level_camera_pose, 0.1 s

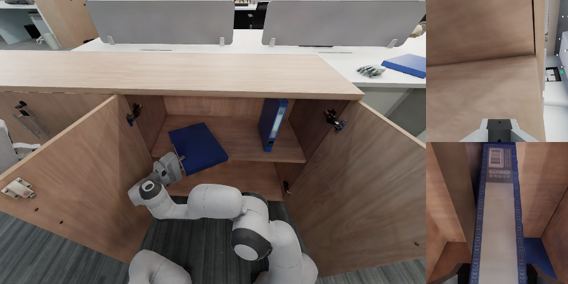R -156 665 514, 69 0 72, -1 -100 1, 39. L -500 338 302, 69 37 62, 32 -93 20, 0. Camera 1168, 0 71 70, 100 0 0
R461666379569500572499400501039 L375584325569537562532407520000

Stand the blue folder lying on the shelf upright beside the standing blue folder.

R461666379569500572500400501000
